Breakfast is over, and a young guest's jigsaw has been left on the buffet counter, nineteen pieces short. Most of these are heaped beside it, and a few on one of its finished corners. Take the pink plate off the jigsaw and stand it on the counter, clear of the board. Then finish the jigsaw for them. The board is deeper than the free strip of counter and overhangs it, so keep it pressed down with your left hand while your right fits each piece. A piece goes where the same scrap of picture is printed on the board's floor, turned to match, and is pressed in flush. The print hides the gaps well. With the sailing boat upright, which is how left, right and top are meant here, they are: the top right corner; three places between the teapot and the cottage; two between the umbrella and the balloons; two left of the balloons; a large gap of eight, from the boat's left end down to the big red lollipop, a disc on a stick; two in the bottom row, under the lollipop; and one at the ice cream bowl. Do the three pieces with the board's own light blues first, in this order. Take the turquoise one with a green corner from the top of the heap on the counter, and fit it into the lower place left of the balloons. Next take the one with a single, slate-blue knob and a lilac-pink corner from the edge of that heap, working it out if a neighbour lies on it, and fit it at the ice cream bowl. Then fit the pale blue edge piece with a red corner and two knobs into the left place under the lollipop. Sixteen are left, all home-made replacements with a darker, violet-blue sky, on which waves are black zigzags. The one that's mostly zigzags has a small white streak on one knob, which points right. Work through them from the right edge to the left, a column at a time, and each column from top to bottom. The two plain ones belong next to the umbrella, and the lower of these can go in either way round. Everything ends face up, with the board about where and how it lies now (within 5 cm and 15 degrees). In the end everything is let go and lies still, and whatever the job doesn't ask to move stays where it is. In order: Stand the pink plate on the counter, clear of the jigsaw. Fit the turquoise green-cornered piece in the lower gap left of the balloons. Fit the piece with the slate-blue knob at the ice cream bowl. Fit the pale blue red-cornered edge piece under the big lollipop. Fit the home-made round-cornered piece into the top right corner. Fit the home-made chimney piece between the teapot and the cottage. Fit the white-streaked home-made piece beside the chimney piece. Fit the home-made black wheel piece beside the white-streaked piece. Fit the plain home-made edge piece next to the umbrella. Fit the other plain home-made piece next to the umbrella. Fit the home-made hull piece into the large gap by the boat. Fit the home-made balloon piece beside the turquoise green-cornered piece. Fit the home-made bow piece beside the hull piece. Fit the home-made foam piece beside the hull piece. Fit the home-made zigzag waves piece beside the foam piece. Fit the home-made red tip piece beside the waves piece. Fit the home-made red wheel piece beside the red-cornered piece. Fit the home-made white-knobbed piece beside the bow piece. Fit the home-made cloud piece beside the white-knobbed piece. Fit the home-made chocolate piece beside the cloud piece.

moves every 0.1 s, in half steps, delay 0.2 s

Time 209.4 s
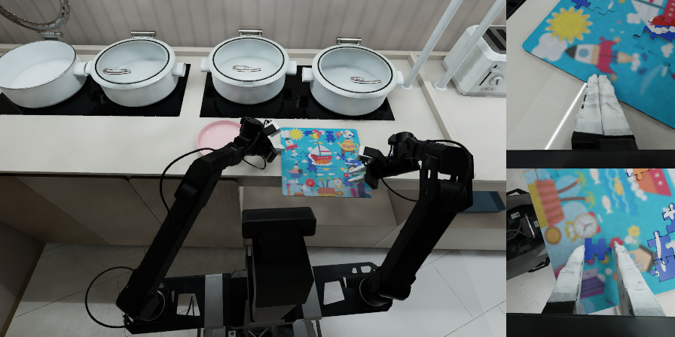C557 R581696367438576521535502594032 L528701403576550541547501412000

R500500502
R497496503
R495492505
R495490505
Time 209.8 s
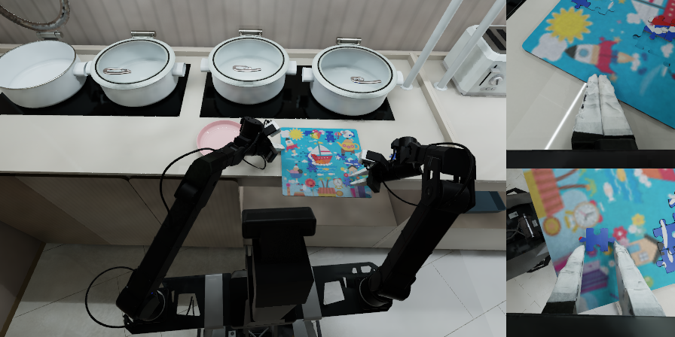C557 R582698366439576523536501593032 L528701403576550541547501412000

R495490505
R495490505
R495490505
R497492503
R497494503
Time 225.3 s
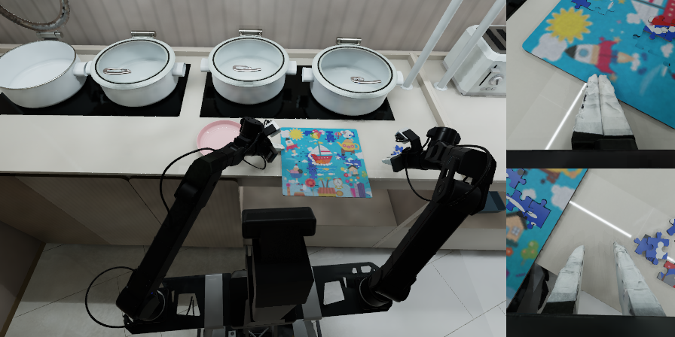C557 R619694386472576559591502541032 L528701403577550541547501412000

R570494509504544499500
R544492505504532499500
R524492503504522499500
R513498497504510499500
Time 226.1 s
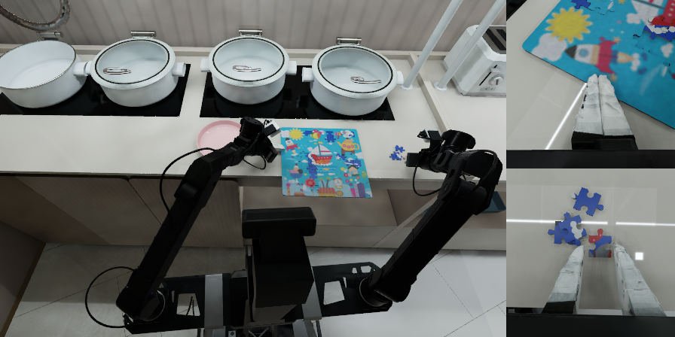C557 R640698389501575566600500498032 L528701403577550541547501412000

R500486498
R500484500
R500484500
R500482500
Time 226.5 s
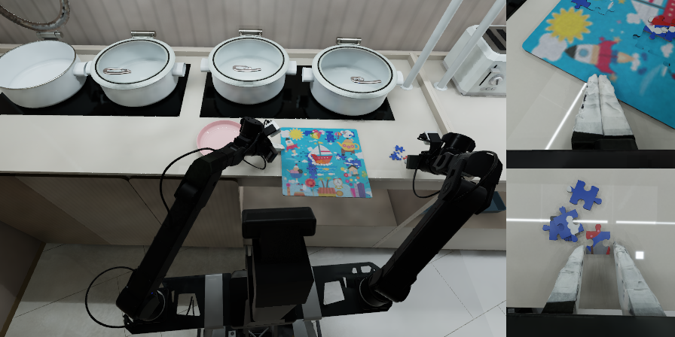C557 R640700389501575566600500498032 L528701403577550541547501412000

R500484500
R502486500
R500488500
R500492500
R500496502
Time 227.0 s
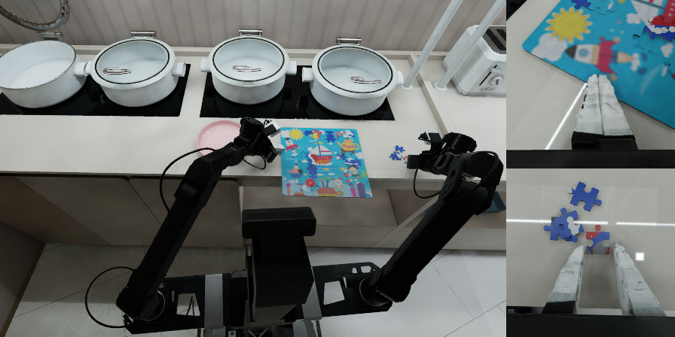C557 R640699389501575567600500498032 L528701403577550541547501412000

hold
hold
R500508498
R500514498
R501518496
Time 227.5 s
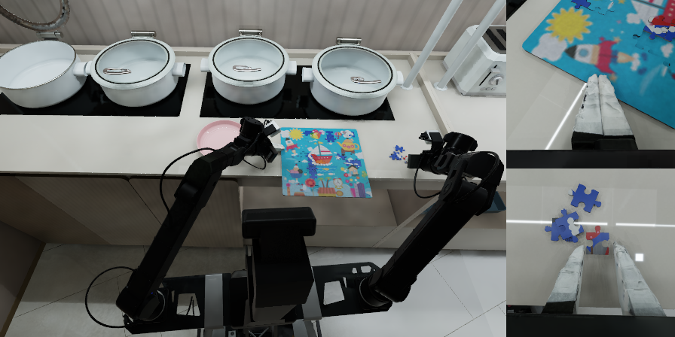C557 R640698389501574567600500498032 L528701403577550541547501412000

R499520496
R499518496
R499518496
R500516498
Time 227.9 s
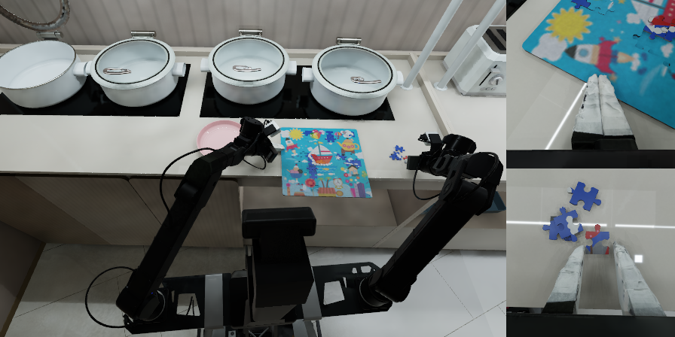C557 R641699388501574568600499498032 L528701403577550541547501412000

R500514498
R500510498
R500506500
R500506500
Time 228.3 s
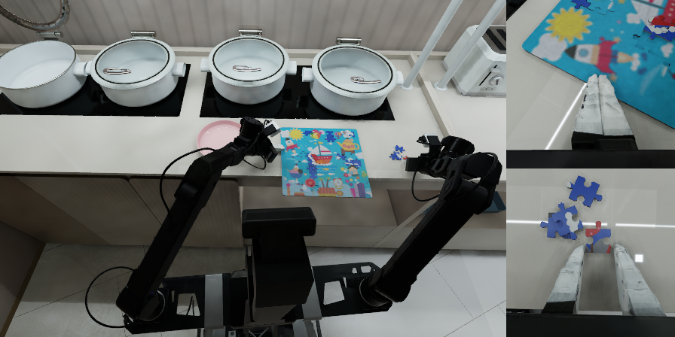C557 R640701388501574567600500498032 L528701403577550541547501412000

R500506500
R500504500
hold
hold
hold
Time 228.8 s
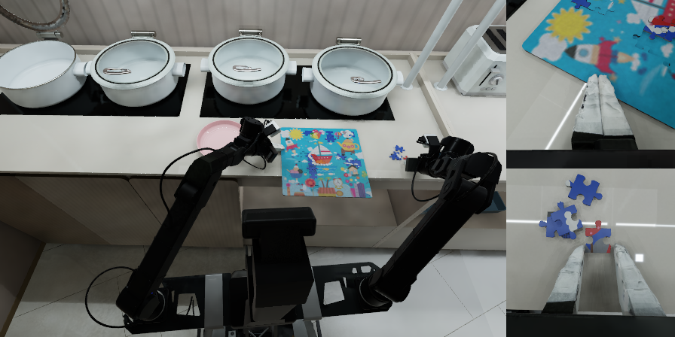C557 R641702388501574567600500498032 L528701403577550541547501412000

R500504498
R500506498
R500504498500500500487
R500502500500500500486
R500502500500500500492
R500502500500500500494
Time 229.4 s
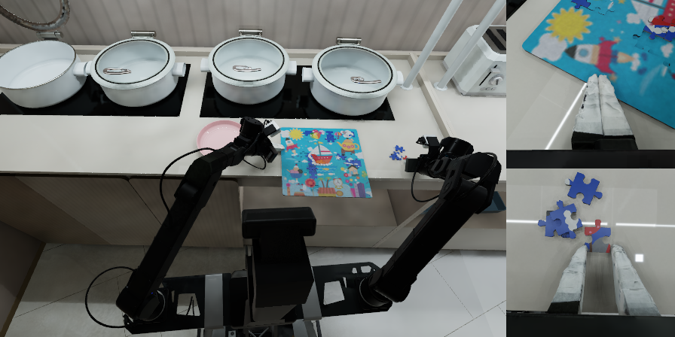C557 R641702388501574567600500498026 L528701403577550541547501412000

R500502498500500500494
R500502498500500502494
R500492500500500500504
R500482500502502498500
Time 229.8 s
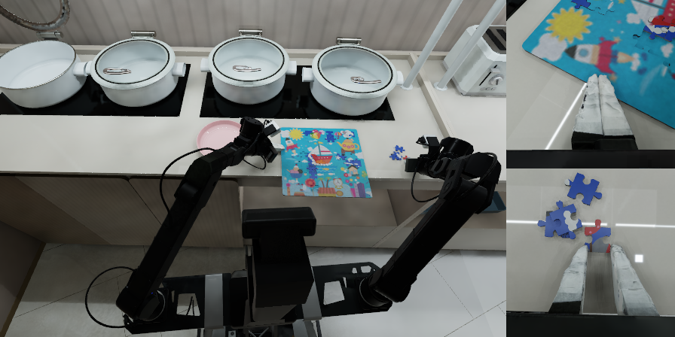C557 R641702388501574568600500498026 L528701403577550541547501412000

R498472500500500500500
R500464500
R503468505
R503478507
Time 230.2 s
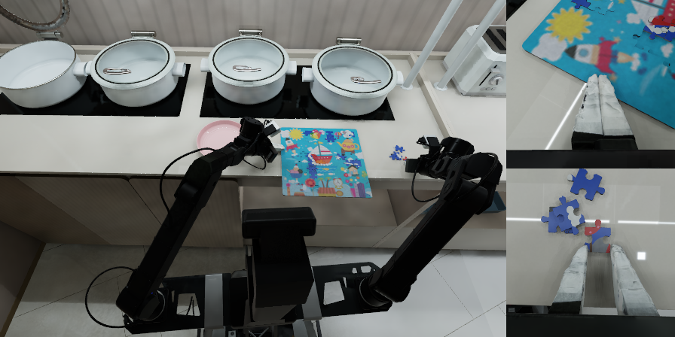C557 R640701387500575566600501498026 L528701403577550541547501412000

R501488504
R502490502
R501490504
R501490504
R502490502
R500494502
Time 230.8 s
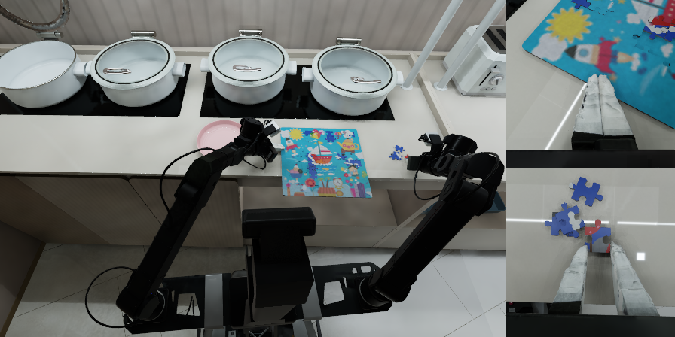C557 R640699387500575566600501498026 L528701403577550541547501412000

hold
hold
hold
R448494485
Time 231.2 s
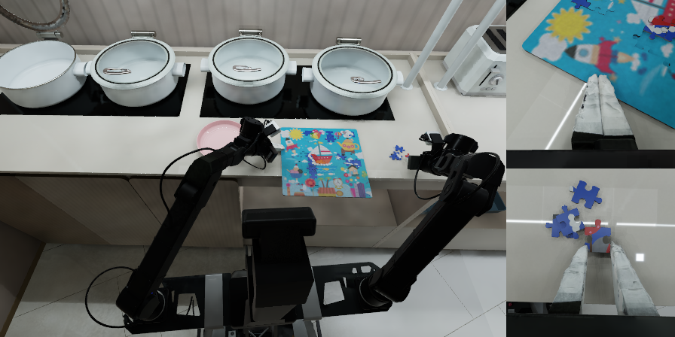C557 R640698388501574567600500498026 L528701403577550541547501412000

R395488467
R356486457
R356490455
R359496453
R359496453
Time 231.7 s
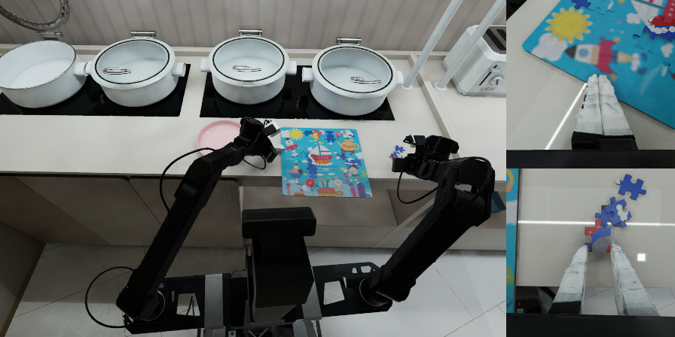C557 R622695382502573568600500497026 L528701403577550541547501412000

R359498453
R359498453
R359502453498494502500
R359504451498494500500
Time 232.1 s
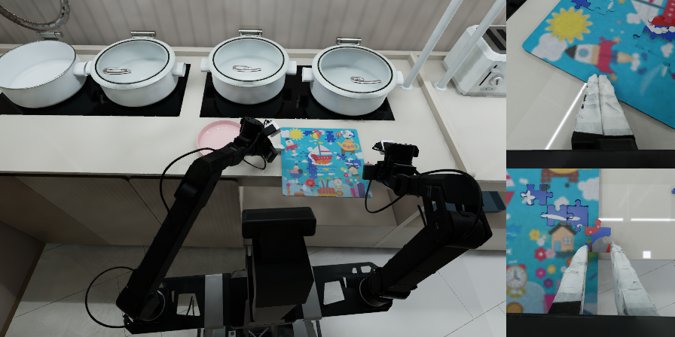C557 R596694374503574568600500496026 L528701403576550541547501412000

R360508449498494500500
R358510449498492500500
R377516455498492500500
R394522461498492500500
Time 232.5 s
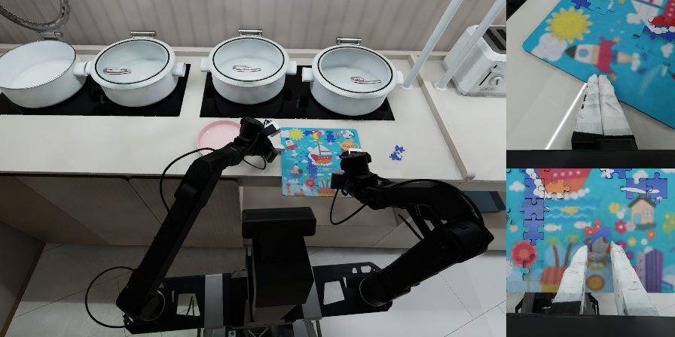C557 R570694365503574568600501495026 L528701403576550541547501412000

R438526474497494497500
R471524483497494497500
R493520492
R495518493
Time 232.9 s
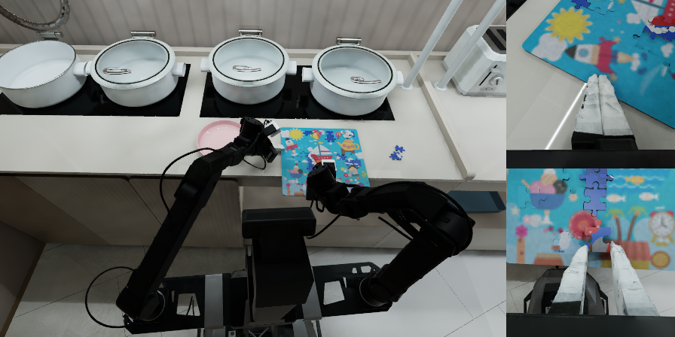C557 R553697359500574567600501499026 L528701403576550541547501412000

R500516492
R501510494
R501506496
R500506498
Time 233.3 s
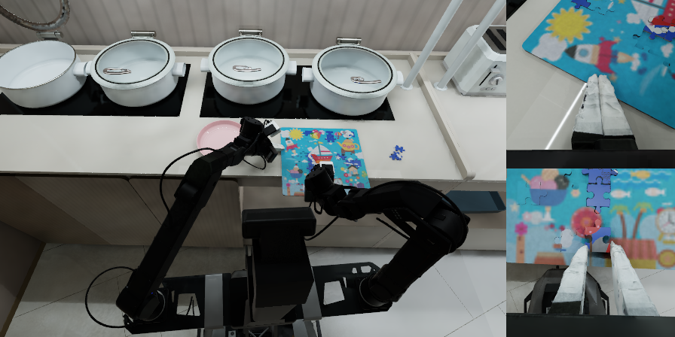C557 R552698359500574567600501499026 L528701403576550541547501412000

R500506498
R500506498
R500504498
hold
hold
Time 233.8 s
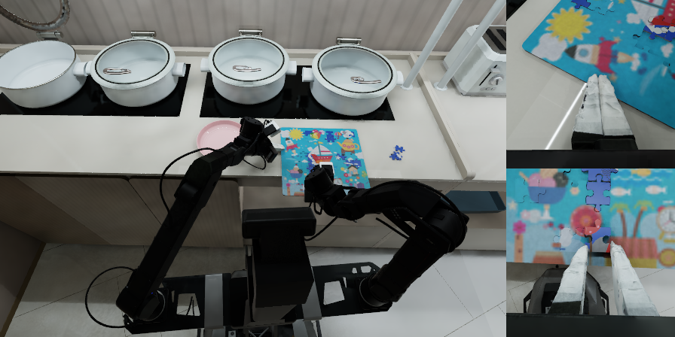C557 R552699358500574567600501499026 L528701403576550541547501412000

hold
R503502503 L498506502
R505504505 L498512502
R502506500 L498510502
R498510498 L498510502
R498510498 L498510502
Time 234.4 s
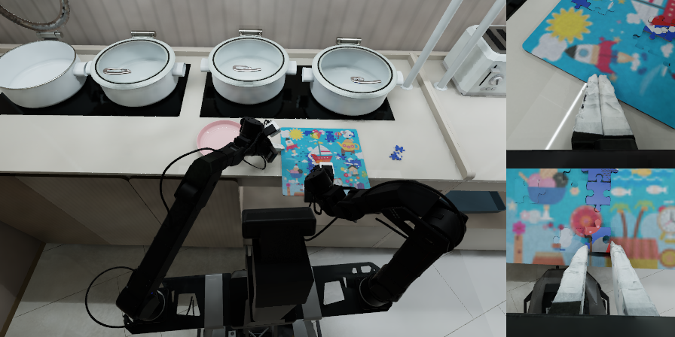C557 R552700359500574567600501499026 L528701403577550541547501412000

R500510498 L498510502
R500506500500502500514 L498510502
R500502500500502500508 L498510502
L498510502
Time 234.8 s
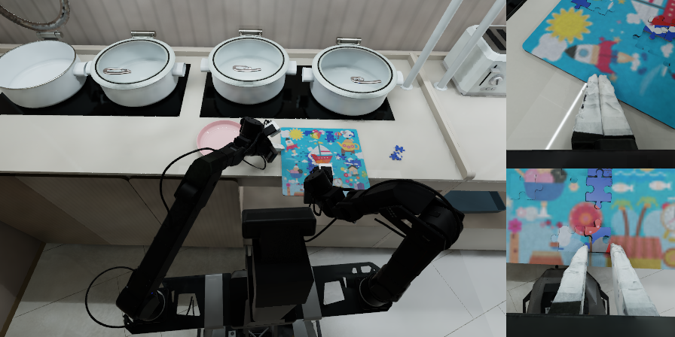C557 R552701358500574567600501499028 L528701403577549541547501412000

L498510502
L498510502
L498510502
L498510502
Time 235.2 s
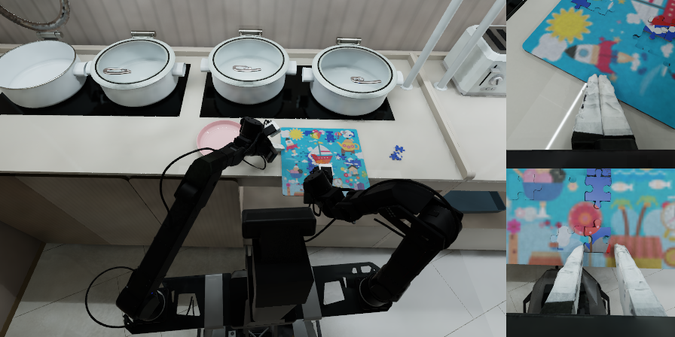C557 R552701358501574567600501498034 L528701403577549541547501412000

R500494500502498500500 L498508502
R500488500503498503500 L498506502
R498482502505500505500 L498502502
R500482502505500503500
R500488502
R498494502
R500494502
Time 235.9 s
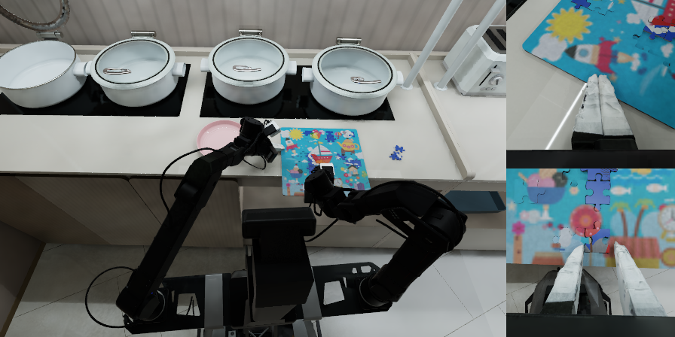C557 R552700358500573568600502498034 L528701403577550541547501412000

R500494500
R500496500
hold
hold
hold
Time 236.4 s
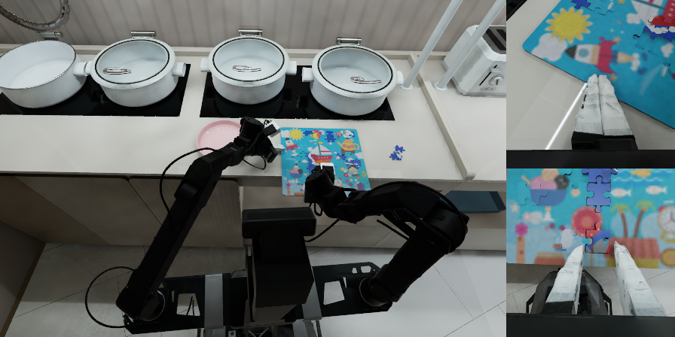C557 R552699358499573569600503498034 L528701403577550541547501412000

R505504507498500498466 L498506502
R510506512497500497466 L498508502
R511506515495502497481 L498510502
R510506512 L498510502
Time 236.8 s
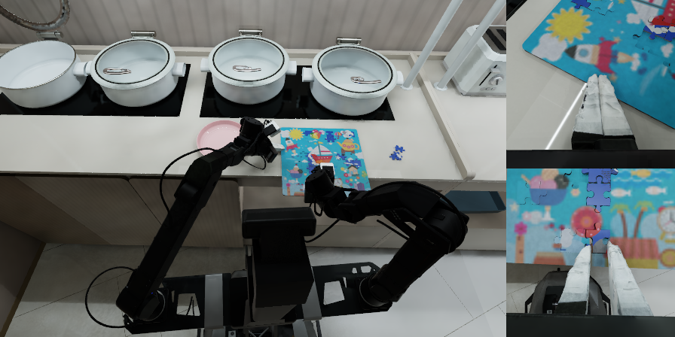C557 R552699359499573569600502499010 L528701403577550541547501412000

R500508508 L498510502
R495512503 L498510502
R494510501 L498510502
R496510501 L498506502
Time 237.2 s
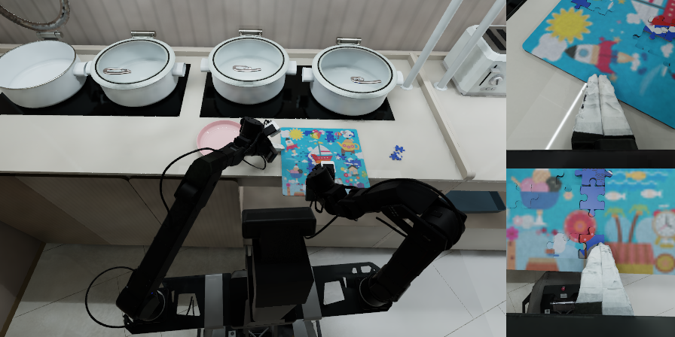C557 R553700360501574567600501498000 L528701403577549541547501412000

R496510501 L498500502
R498510500
R500508498
R500508498
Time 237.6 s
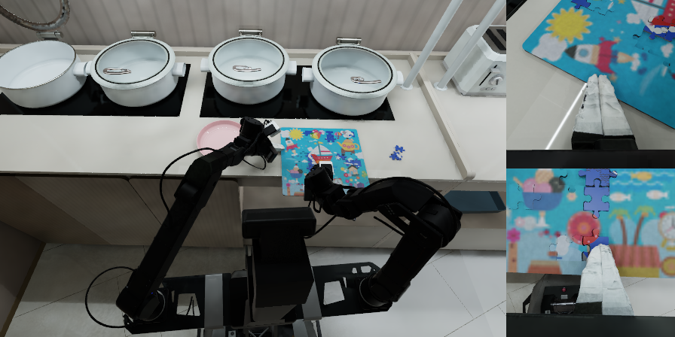C557 R552701361500574568600501498000 L528701403577550541547501412000

R500506498
R500506498
R500506498
R500506498
R500506498
R502504498
R502504498
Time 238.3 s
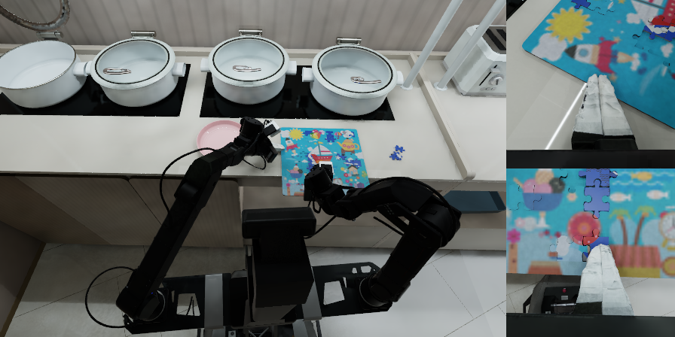C557 R552701361501573568600501498000 L528701403577550541547501412000

R502504498
R500504498
R500504498
R500504498
R500504498
hold
R500504498
hold
R501504496 L498506502
R499504494 L498510502
R499504496 L498506502
R501504496 L498502502
R501502496
R499502496
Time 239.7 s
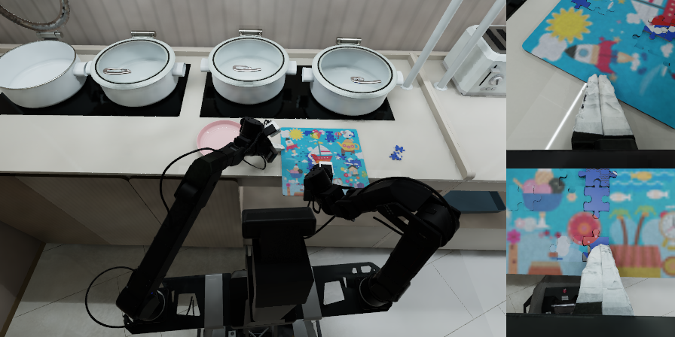C557 R552701361501573568600501497000 L528701403577550541547501412000

R501504496
R501502496
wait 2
R500492498502498502500
R498482500505498503500
R500474500502500502500
R500466502500500500500
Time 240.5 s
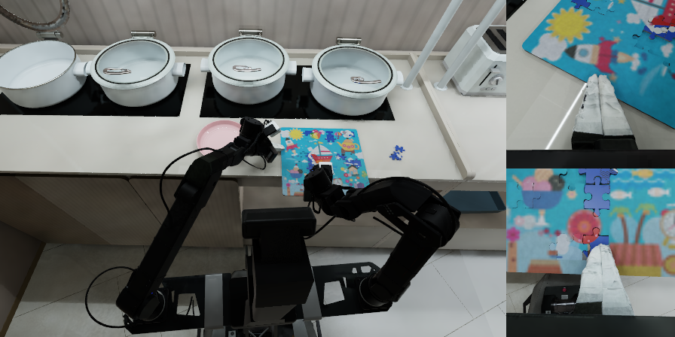C557 R552701360501574567600501498000 L528701403577550541547501412000

R546458534504508501533
R592452565507518504533
R623448584511526504523
R625454584513522505505
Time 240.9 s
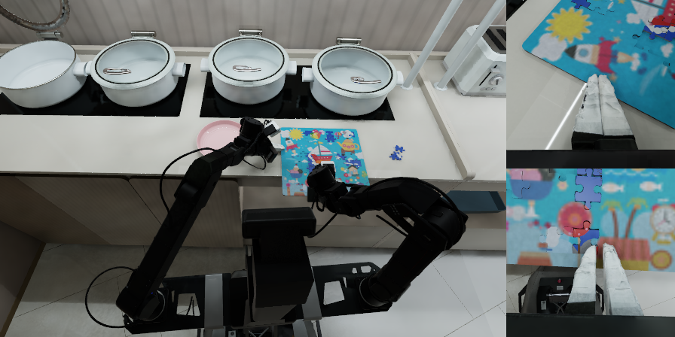C557 R558701361503578563600498498019 L528701403577550541547501412000

R627460585514520503500
R629462583512520501500
R629468583510520500500
R633470584510520500500
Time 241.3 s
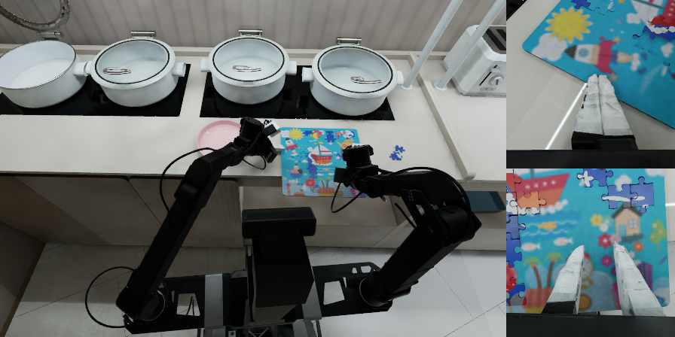C557 R581696374509577563599500486032 L528701403577550541547501412000

R636472582511520498500
R636474580511518496500
R637478578511518496500
R639480577509520496500
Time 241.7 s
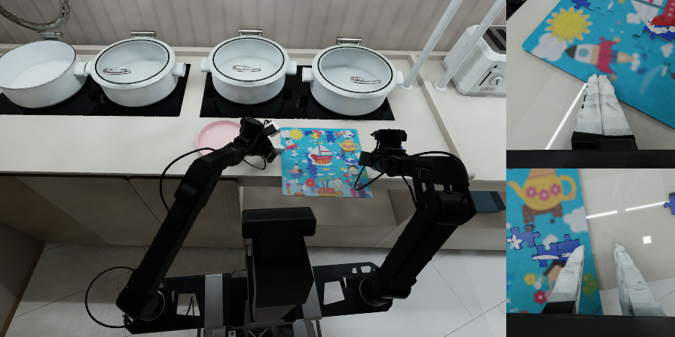C557 R605696387515577562597501476032 L528701403577550541547501412000

R625486566509522496500
R611488557509522496500
R571492534509512496500
R539490517510506494500
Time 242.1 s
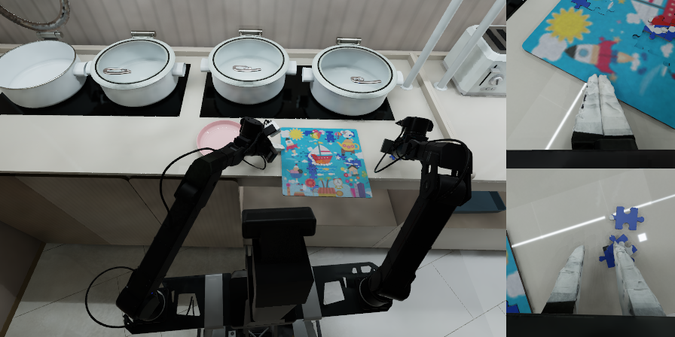C557 R628697399522577560594501465032 L528701403577550541547501412000

R519488508509502496500
R515486507509502496500
R513482507508502493500
R513480507508502493500
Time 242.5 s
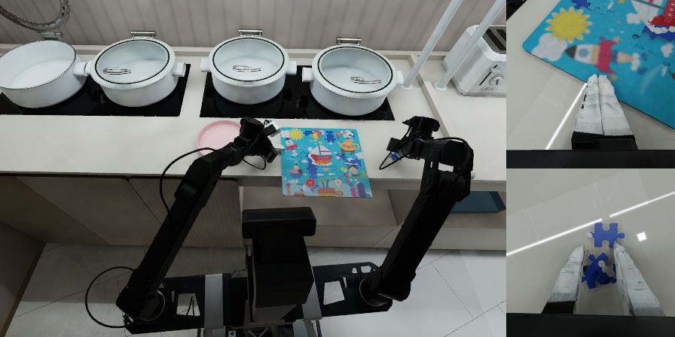C557 R634700401524577560592502461032 L528701403577550541547501412000

R512476509507500495500
R512476509507500495500
R512474509508502493500
R512474509508502493500
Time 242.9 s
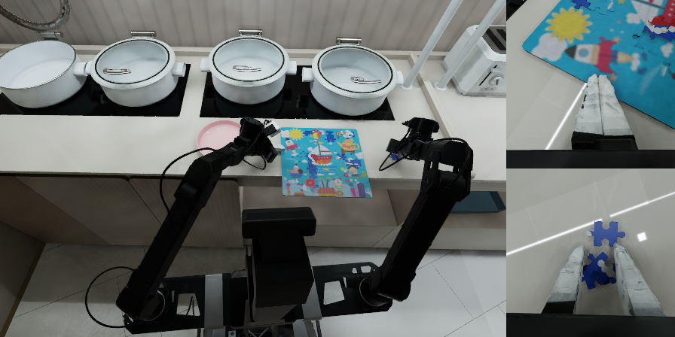C557 R634701401523577560592501462032 L528701403577550541547501412000

R509480506507502495500
R505484505
R503488503
R502494500
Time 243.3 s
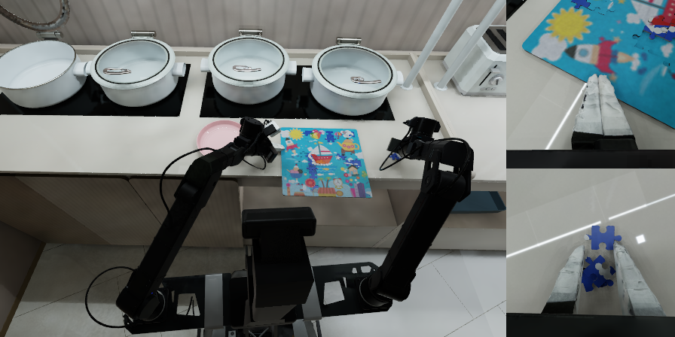C557 R635699402525575561592501461032 L528701403577550541547501412000

hold
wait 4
R502508498
R504514499
R505518497
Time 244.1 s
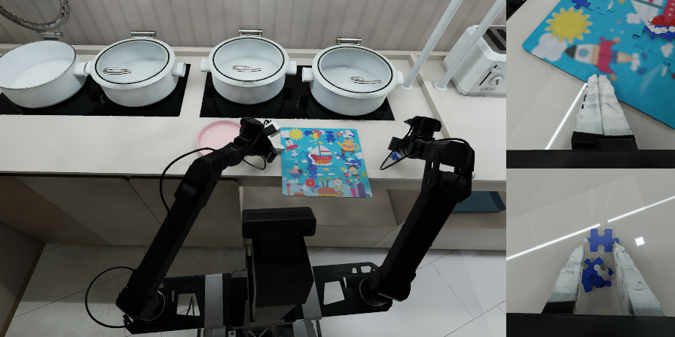C557 R635698402526574562592501461032 L528701403577550541547501412000

R505520497
R503520497
R500522498
R498520500
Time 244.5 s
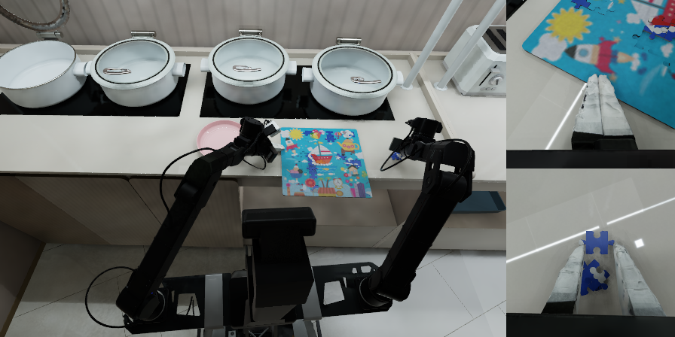C557 R637699402527573563592500460032 L528701403577550541547501412000

R498516500
R498512498
R498510500
R498508500
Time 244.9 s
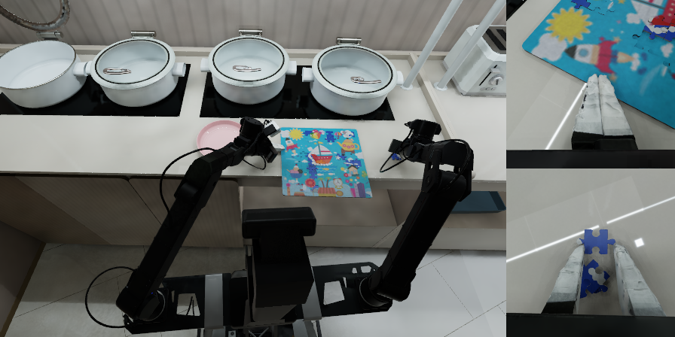C557 R637701402527573563592500460032 L528701403577550541547501412000

R498508500
R496508499
R498508500
R498504500
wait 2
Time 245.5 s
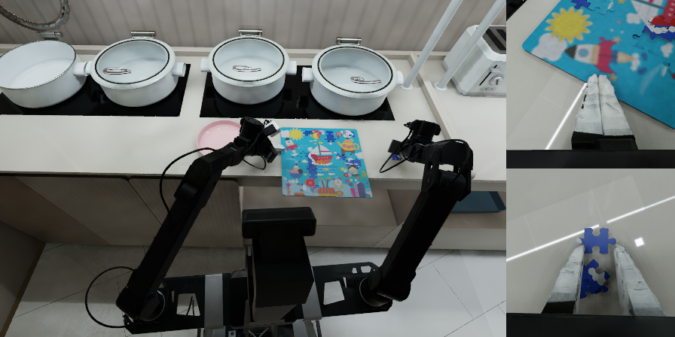C557 R637702402527574562592500460032 L528701403577550541547501412000

hold
R498502500
R498504498
R498504498500498500487
R500502498500498500487
R500502498498500502492
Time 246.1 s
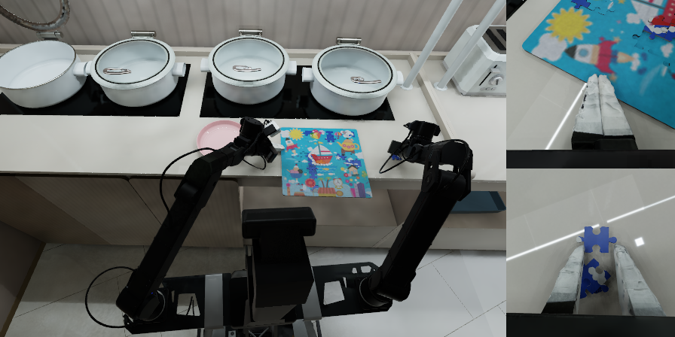C557 R637702402526574562592500461030 L528701403577550541547501412000

R500502498498502502495
R500502498498502502495
R500502498500500500495
R500494498502500500505
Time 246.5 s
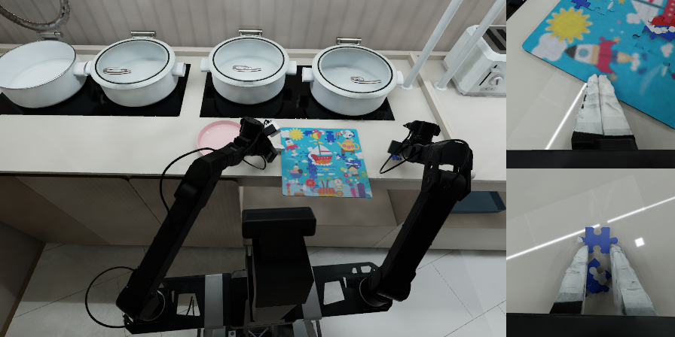C557 R636702402526574562592500462024 L528701403577550541547501412000

R502484500
R500472500
R500466500498500500500
R503468505
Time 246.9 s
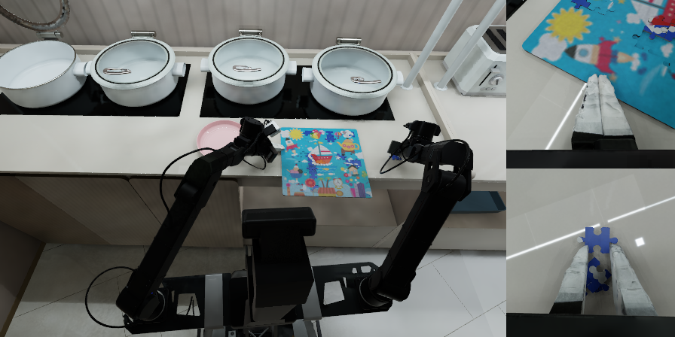C557 R636702401525574562592500462024 L528701403577550541547501412000

R503476507
R502488502
R502490502
R502490502
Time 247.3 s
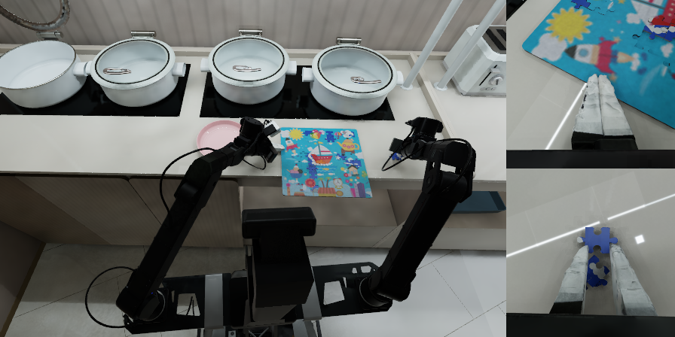C557 R636699401525575561592500462024 L528701403577550541547501412000

R502490502
R502492502
R502496502
hold
hold
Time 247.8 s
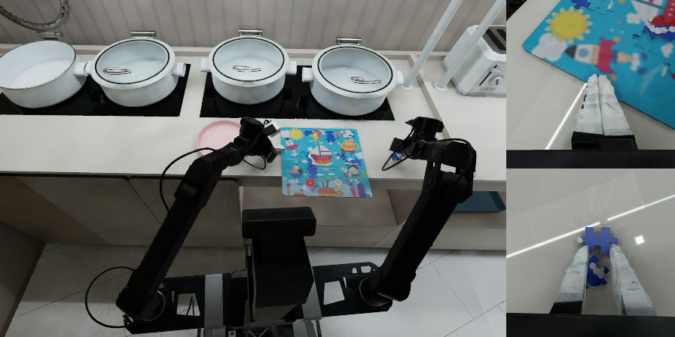C557 R636698401525575561592500462024 L528701403577550541547501412000

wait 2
R470494498500476500500
R441490498500450500500
R418488493500440500500
R406494490500440502500
R392498489498440502500
R386496490498440502500
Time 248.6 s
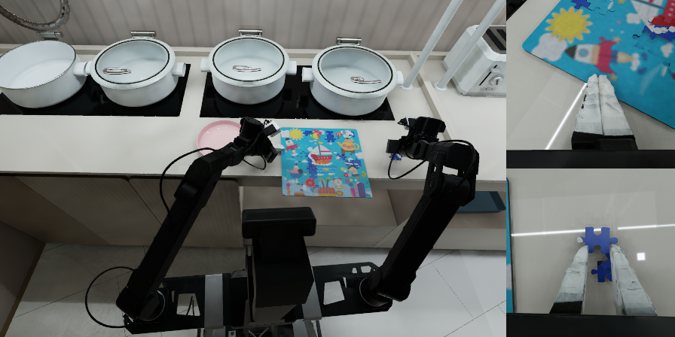C557 R625695401504573568600500494024 L528701403577550541547501412000

R380496488498438502500
R377496490498438502500
R375496492498440500500
R373498493500438500500
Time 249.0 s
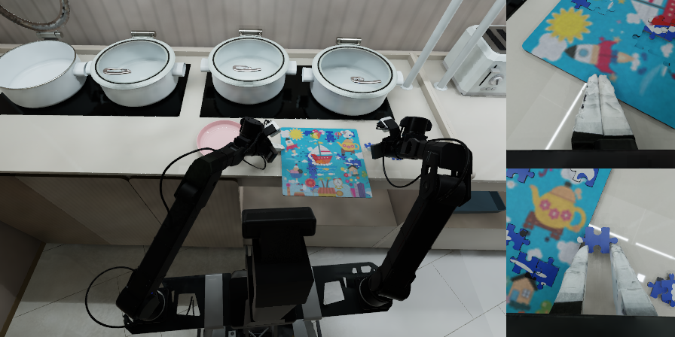C557 R603695399475574562593500538024 L528701403577550541547501412000

R375502493498438502500
R381508493496438501500
R387508494498438500500
R391510493498438500500
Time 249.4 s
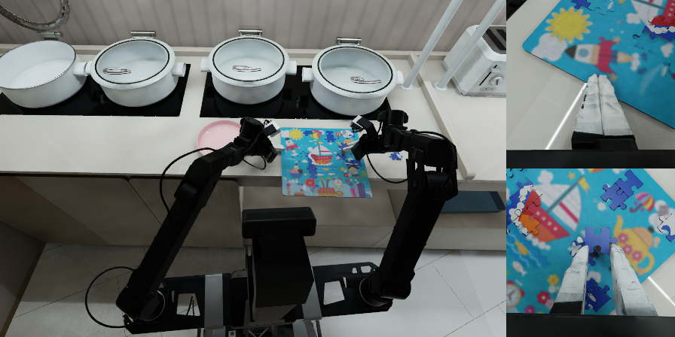C557 R579693397451574546568499573024 L528701403577550541547501412000

R403512495498438502500
R413514496496438501500
R433518498496448499500
R447518501498456500500
